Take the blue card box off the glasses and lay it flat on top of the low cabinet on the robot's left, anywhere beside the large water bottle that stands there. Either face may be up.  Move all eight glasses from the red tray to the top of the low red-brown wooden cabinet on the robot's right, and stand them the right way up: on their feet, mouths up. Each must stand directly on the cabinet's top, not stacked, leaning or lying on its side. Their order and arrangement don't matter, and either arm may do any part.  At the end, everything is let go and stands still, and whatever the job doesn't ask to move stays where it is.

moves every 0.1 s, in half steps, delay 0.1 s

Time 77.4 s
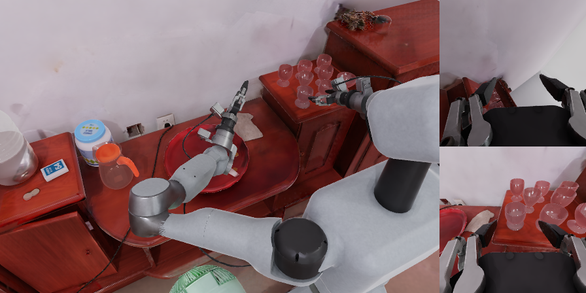C549 R599700495458552575587500549087e712649400 L522674475536461585520414452089e460662339

R510460468
R503476484
R498488494
R500494500
R500496500
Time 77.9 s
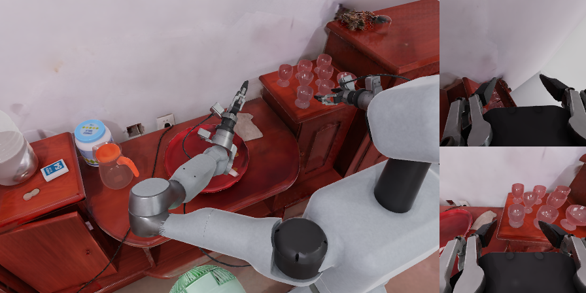C549 R600697492458551575587501549087e715652394 L522674475536461585520414452089e460662339

R500496500
R500494500
R500496500
hold
hold
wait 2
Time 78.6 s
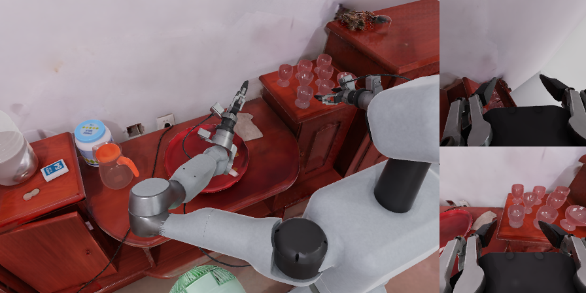C549 R600696492458551575587501549087e716652394 L522674475536461585520414452089e460662339

hold
hold
hold
hold
hold
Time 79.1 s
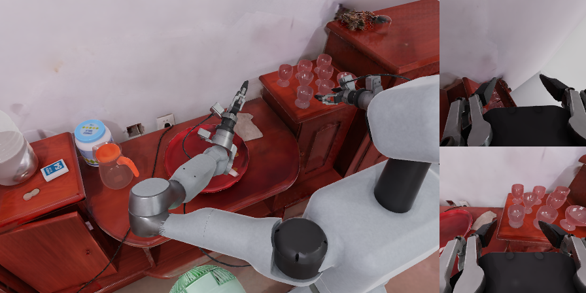C549 R600696492458551575587501549087e716652394 L522674475536461585520414452089e460662339

hold
hold
hold
hold
hold
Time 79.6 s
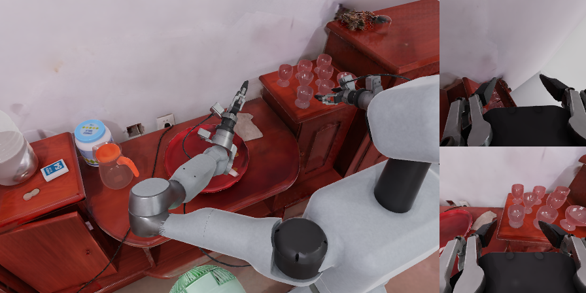C549 R600696492458551575587501549087e716652394 L522674475536461585520414452089e460662339

done
